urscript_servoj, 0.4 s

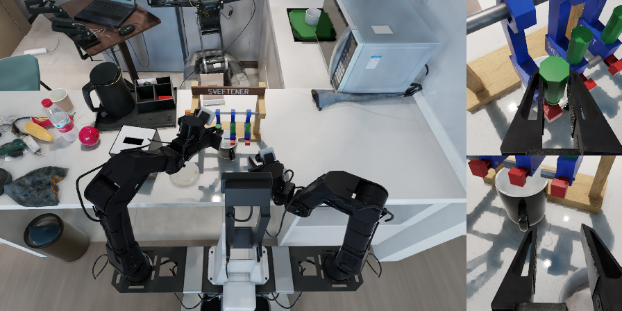R joints 53 105 -30 -56 -33 10, 311 -58 151, 90 32 -31, 34 -94 0, 34. L joints -35 103 -55 -25 0 -1, 394 70 200, 76 -50 -42, -54 -84 3, 18. Camera -172 32 904, 55 -2 -84, -1 -100 1
servoj([0.9284, 1.8391, -0.5205, -0.9764, -0.5805, 0.1727]) # right
rq_move(170) # right
servoj([-0.6045, 1.7949, -0.9672, -0.4376, 0.0060, -0.0117]) # left
rq_move(210) # left

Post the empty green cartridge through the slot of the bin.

rq_move(169) # right
servoj([-0.6652, 1.6366, -0.8248, -0.4313, 0.0842, -0.0201]) # left
rq_move(255) # left
